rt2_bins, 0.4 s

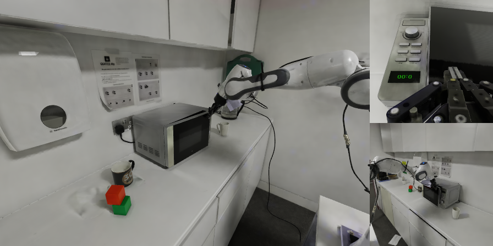R 778 -112 238, 52 2 -85, -4 100 0, 1. Camera 301 697 549, 60 -72 -36, -77 -64 0

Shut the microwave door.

0 136 128 128 128 128 128 250
